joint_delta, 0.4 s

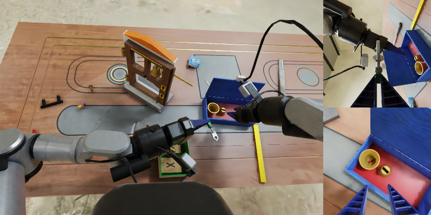R joints 17 -127 -5 -107 45 -31 63, 417 -361 109, 45 26 -85, 48 -88 -2, 36. L joints -68 41 -68 -124 -4 27 109, 330 -205 218, 29 -95 -10, -2 9 -100, 8. Camera 141 -7 723, 43 -10 -90, -5 -99 9

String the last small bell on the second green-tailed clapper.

R636518412524472552427501 L500500500500500500500492
